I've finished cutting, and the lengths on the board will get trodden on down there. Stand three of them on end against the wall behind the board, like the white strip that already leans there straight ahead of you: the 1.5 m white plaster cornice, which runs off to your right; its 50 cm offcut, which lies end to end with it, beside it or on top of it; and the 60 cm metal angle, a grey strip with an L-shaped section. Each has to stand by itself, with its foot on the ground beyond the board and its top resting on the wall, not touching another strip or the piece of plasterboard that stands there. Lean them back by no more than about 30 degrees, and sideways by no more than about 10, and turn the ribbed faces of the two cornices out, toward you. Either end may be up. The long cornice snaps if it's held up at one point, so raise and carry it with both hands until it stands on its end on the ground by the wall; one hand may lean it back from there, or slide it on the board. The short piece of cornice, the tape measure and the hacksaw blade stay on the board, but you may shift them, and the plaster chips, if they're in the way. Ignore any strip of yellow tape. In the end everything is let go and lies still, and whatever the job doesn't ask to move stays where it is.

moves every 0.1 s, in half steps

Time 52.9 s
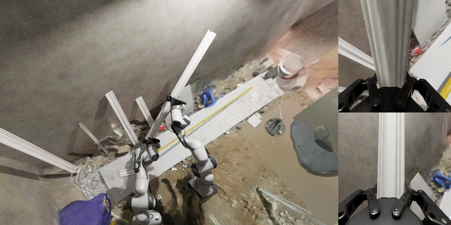C568 R499919464493537593585550486078e560926305 L430999386469568566585551487079e437932235

R452442506521492495490 L499496529509488494490
R453448504518494495490 L497498525508490496490
R453454504518494495490 L497500522506490495490
R453460504516494494490 L495502518505490493490
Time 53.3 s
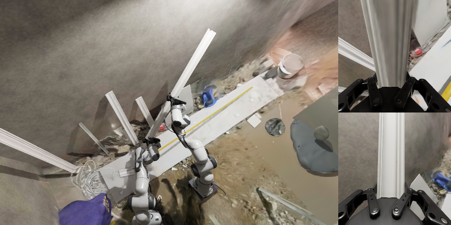C568 R499917464492535593585551488078e559926305 L431999387468567567585552489079e437932236

R454462502516494494490 L496502517505490493490
R454462502515494496490 L494502515505490493490
R454462502515494496490 L494502515503490495490
R459466503513496495490 L495502514503492495490
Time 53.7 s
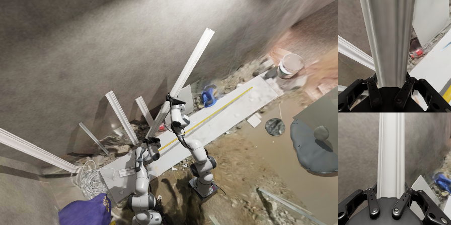C568 R497914464491532594586550491078e558927305 L430999388467567567586551491079e437933237

R469476503511498495490 L498504513503496495490
R482486502507498497490 L501502508
R494494501 L502500504
R504500501 L503496502
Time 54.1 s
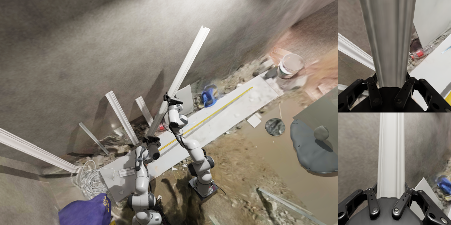C568 R493912464491528595587548494078e554927305 L430999389467567567587549494079e437933238

R509500501 L503496500
R507502500 L501496498
R504502498
R502504497 L501500496
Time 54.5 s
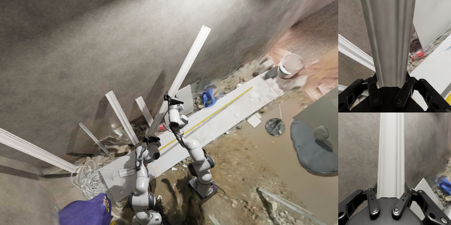C568 R494912465491528596587549494078e554927306 L430999390467566567587550494079e437933238

R501504496 L501500496
R501504496 L501502496
R501504496 L501502496
R501504496 L502502494
R501502496 L502502494
R498502496 L502502494
R498502496 L502502494
R496500495 L502502494
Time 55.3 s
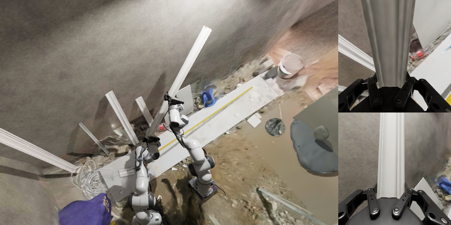C568 R494912465491529595587549493078e555927306 L430999390467566568586550493079e437933238

R495498497 L502502494
R493498495 L502502494
R493496495 L502500494
R493496495 L502500494
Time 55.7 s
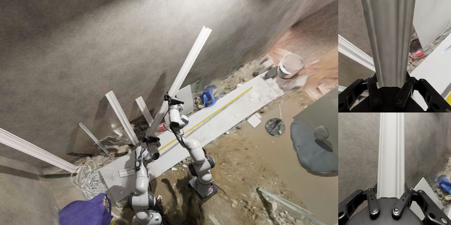C568 R494912465491529595587549493078e555927305 L430999390467566568587550493079e437933238

R495496497 L503500495
R497498498 L504502498
L506502499
L504504501
L504504501
L504502501
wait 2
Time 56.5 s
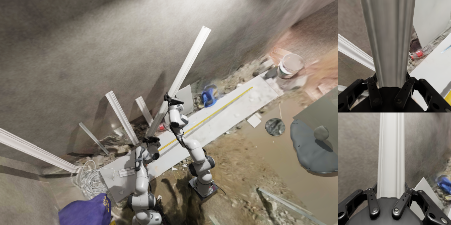C568 R493912464490529595587549494078e555927305 L430999389468566568587549493079e437933238

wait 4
R496470499507494500490 L507490517506494502490
R490440500516488501490 L516482533515488503490
R482412497523482502490 L526472550522482503490
R482394497529480501490 L530466565529476503490
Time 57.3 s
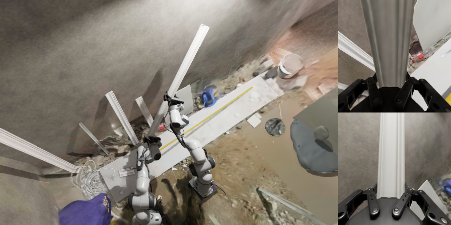C568 R492906464485523596587549502078e556927305 L433999391465563569587549500079e438933238

R481388496530478502490 L532464576530476502490
R476388496532478500490 L529468584532474503490
R470392494532478500490 L524470588533474501490
R465394490533478499490 L521472588533474501490
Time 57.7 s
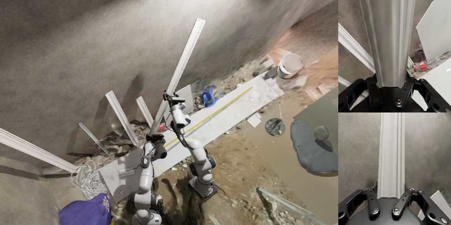C568 R489891461473510596586547520078e556927306 L438999398456553573586547517079e441936243

R459400488533480499490 L518474589533474499490
R455404488532480496490 L518476589533476499490
R449412486531482495490 L515478586533476499490
R444418485531484495490 L513482582532478496490
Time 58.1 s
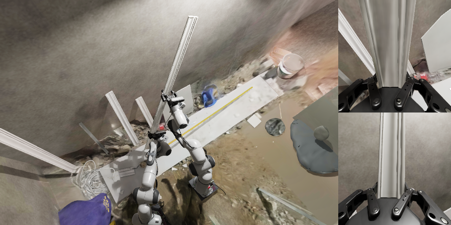C568 R483877455460497592583541537078e555927306 L442999406449545573585541534079e445941249

R438428484529488493490 L509486577531480495490
R435438481527490492490 L504490574529484496490
R431450481525494493490 L496494565528486495490
R428460481520496492490 L490496559525490496490
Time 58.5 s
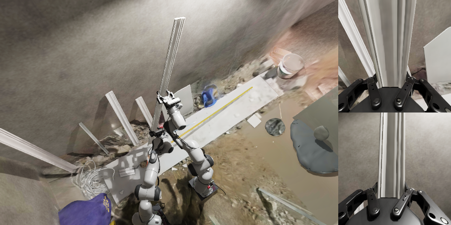C568 R474868449454488588582531548078e554928307 L444999412446540574584532544079e447945254

R425468482517500493490 L484500550522492496490
R420474475517502493490 L479502544521494495490
R416480473516504492490 L472506536521496495490
R415484472515506493490 L465508532520498497490
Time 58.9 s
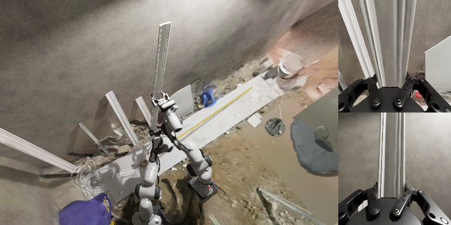C568 R464864442450484585582522552078e551928307 L442999416446537576584523549079e447947256

R413490471513506495490 L459508527518498498490
R411492470513506495490 L455508522517498497490
R408494467513506495490 L452510515517498497490
R408496464513506495490 L451510510517498497490
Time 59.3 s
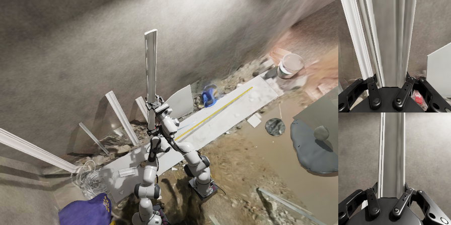C568 R451863434449481584583514554078e545929305 L437999418448534578585515551079e445948257

R407498462512506496490 L451512507515498496490
R408500460512508496490 L452512506514498498490
R410500461512508496490 L452512503514500498490
R409502458512508496490 L452512503514500498490
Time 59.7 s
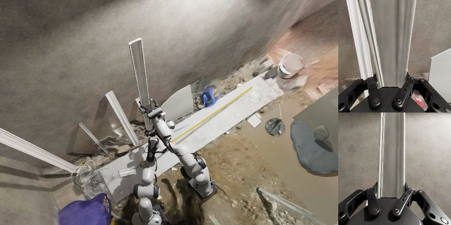C568 R438864426448479582583507555078e538931302 L431999418449532580585508552079e443948258

R409504458512508496490 L452514503514498498490
R409506458512508496490 L452516503514498498490
R416512473511508498490 L454518509514498498490
R420516488508508499490 L454522517511498498490
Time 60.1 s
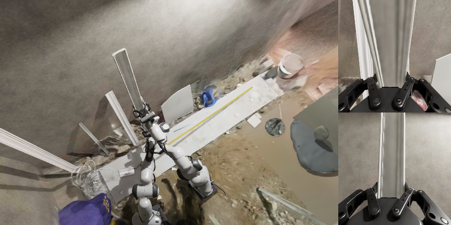C568 R427866420446477581583501555078e531934300 L425999417450530581585502552079e442948258

R431524525506508499490 L455530532507500500490
R440528558502508501490 L457534548
R450538582499510502490 L459542562502500504490
R457546597498510503490 L462550571
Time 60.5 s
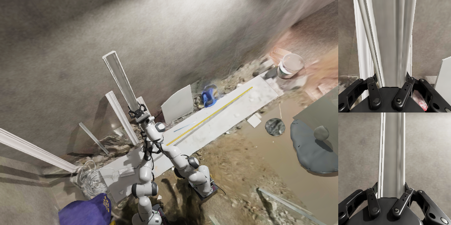C568 R416872422445478580583498556078e525939305 L419999420450531581585499553079e439952261

R464556590498510503490 L469560569502502504490
R469564579499510502490 L472568564
R477546557499508502490 L479552551
R486542541500508503490 L481546541504498505490
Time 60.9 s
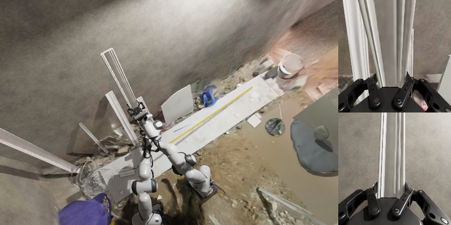C568 R412881430446479582584498555078e520944311 L417999425451533581586499552079e438959267

R494536530501506506490 L484542533505498506490
R500526524501506506490 L486532527504498508490
R504530522499506504490 L489534522504498508490
R505530521499506504490 L489536519504498508490
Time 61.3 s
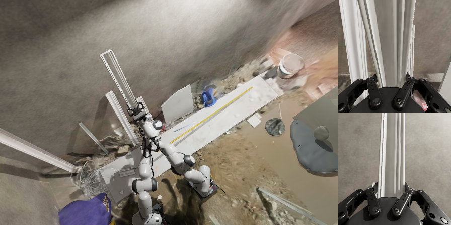C568 R410885431446479581584497555078e518946311 L416999426451534581585499552079e438962269

R507524517499506504490 L489530519504498508490
R509524519498506506490 L489528519506498509490
R510522517498506506490 L489526519506498509490
R510516517498506506490 L489522519506498509490
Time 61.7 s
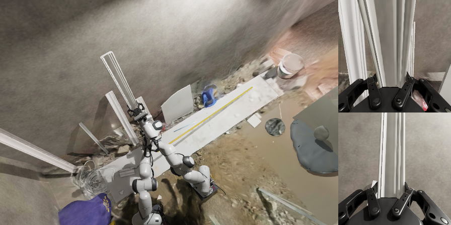C568 R410889431446479582584497554078e517946309 L416999426452534581585499552079e438963270

R510516517498506506490 L487520518506498509490
R510516517500506507490 L487520518506498509490
R508514516498506506490 L487518518506498509490
R506518516498504506490 L487524518506498509490
